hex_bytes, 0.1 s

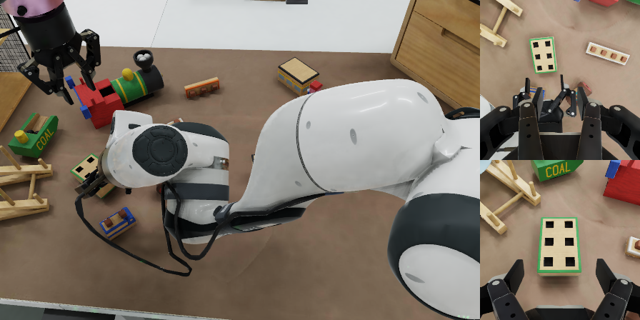R -310 622 462, -57 71 42, 60 1 80, 85. L -311 452 518, 0 100 0, 67 1 74, 45. Camera 703, -3 79 61, 100 4 0

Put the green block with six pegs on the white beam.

80080080080080080006C8008008008008008007BB
